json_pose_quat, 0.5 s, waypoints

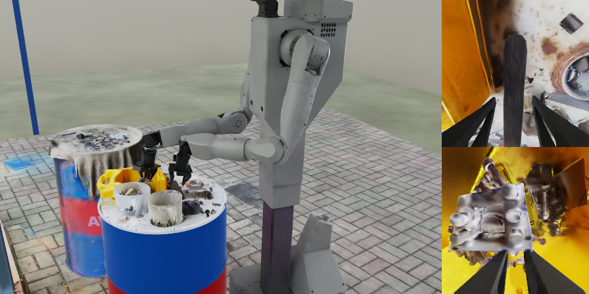R 635 -160 40, 17 2 -98, 73 -68 11, 23. L 500 -86 42, 20 -17 -97, -98 1 -20, 56. Base. Camera 884 1726 900, -30 -89 -34, -95 32 0
{"right": {"position": [0.635, -0.160, 0.040], "rotation": [0.024, 0.912, 0.401, 0.085], "gripper": 0.023}, "left": {"position": [0.500, -0.086, 0.042], "rotation": [0.011, -0.691, 0.711, -0.132], "gripper": 0.056}, "base": [0.000, 0.000, 0.000]}

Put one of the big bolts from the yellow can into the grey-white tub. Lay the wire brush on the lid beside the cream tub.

{"right": {"position": [0.633, -0.162, 0.027], "rotation": [0.027, 0.913, 0.398, 0.090]}, "left": {"position": [0.500, -0.086, 0.032], "rotation": [0.011, -0.691, 0.711, -0.131], "gripper": 0.057}}
